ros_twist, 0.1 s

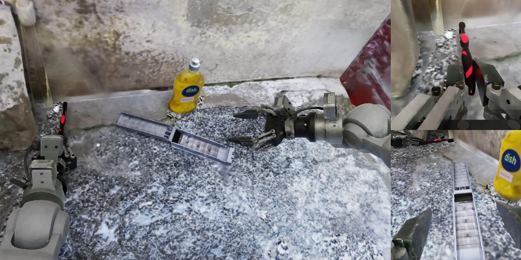R 613 -108 140, 32 80 -51, 93 -37 0, 73. L 651 301 43, 91 -3 -41, -3 -100 0, 14. Camera 151 203 844, 53 -25 -81, -13 -97 21

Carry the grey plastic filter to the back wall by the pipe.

right_twist: {linear: {x: 0.000, y: 0.000, z: 0.000}, angular: {x: 0.00, y: 0.00, z: 0.00}}
right_gripper: {position: 0.074}
left_twist: {linear: {x: -0.017, y: -0.082, z: 0.044}, angular: {x: 0.03, y: 0.03, z: 0.04}}
left_gripper: {position: 0.000}
